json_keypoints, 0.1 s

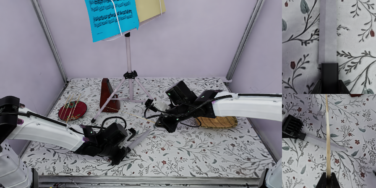R 249 -48 135, 25 57 -78, 91 -42 -1, 4. L 186 101 17, 36 -35 -86, -70 -71 -1, 24. Camera -177 8 663, 76 2 -65, 2 -100 -2
{"right": {"points": [218.1, -117.1, 229.0, 237.5, -43.4, 135.5, 259.6, -53.5, 135.3]}, "left": {"points": [142.0, 143.0, 120.5, 170.3, 85.6, 16.6, 201.0, 116.8, 17.0]}}

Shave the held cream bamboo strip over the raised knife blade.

{"right": {"points": [218.0, -117.0, 229.0, 239.3, -44.2, 135.5, 257.5, -52.5, 135.3]}, "left": {"points": [142.1, 142.8, 124.2, 177.5, 93.7, 20.2, 191.6, 107.8, 20.2]}}
